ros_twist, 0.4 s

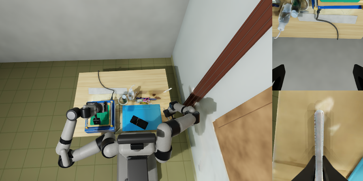R 326 -314 22, -1 -1 -100, -32 95 0, 9. L 276 248 444, 57 -4 -82, 0 100 -5, 89. Camera -115 8 1382, 47 -1 -88, -3 -100 0

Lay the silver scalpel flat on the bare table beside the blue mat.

right_twist: {linear: {x: -0.003, y: -0.008, z: -0.015}, angular: {x: 0.00, y: 0.00, z: 0.00}}
right_gripper: {position: 0.002}
left_twist: {linear: {x: 0.000, y: 0.000, z: 0.000}, angular: {x: 0.00, y: 0.00, z: 0.00}}
left_gripper: {position: 0.089}
